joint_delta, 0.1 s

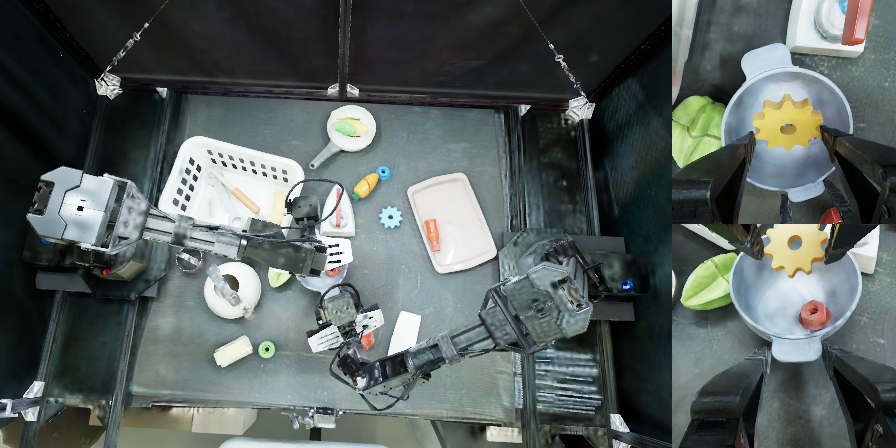R joints 30 34 3 -58 73 126, -74 -2 51, 73 34 -59, 41 -91 -1, 39. L joints -5 19 5 15 63 -113, 1 33 76, 23 -6 -97, 17 -98 11, 51. Camera -164 -11 962, 26 1 -97, 5 -100 0

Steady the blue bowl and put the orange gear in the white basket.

R500500500500500500493 L507432481484576558489
